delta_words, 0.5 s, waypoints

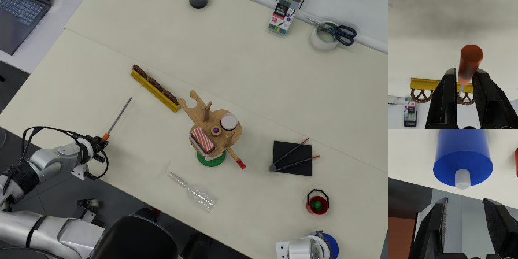R 321 829 -28, 58 82 3, -5 0 100, 35. L -269 887 266, 29 80 52, -89 3 46, 13. Camera 940, 0 95 32, 100 0 0

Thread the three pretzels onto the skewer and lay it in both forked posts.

R right 0 tipaway 0 open 1 L right 44 down 6 away 4 tipnear 1 cw 8 tipright 1 close 13
